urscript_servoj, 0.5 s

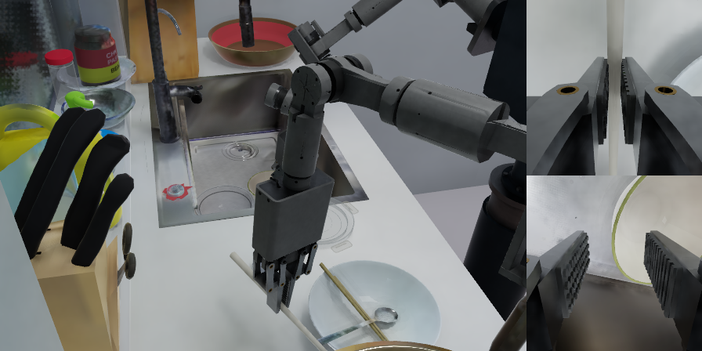R joints -36 88 50 -74 33 119 27, 433 -233 -102, 0 -41 -91, 46 -81 36, 36. L joints -13 58 -3 -75 -102 85 5, 571 279 108, 10 5 -99, -89 -43 -12, 7. Camera 684 747 676, -15 -79 -59, -98 19 0
servoj([-0.6335, 1.5302, 0.8693, -1.2931, 0.5775, 2.0718, 0.4642]) # right
rq_move(140) # right
servoj([-0.2265, 1.0118, -0.0492, -1.3040, -1.7765, 1.4922, 0.0936]) # left
rq_move(232) # left

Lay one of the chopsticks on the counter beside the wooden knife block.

rq_move(135) # right
servoj([-0.1532, 1.2215, 0.0313, -0.7961, -1.7350, 1.3417, 0.6112]) # left
rq_move(255) # left
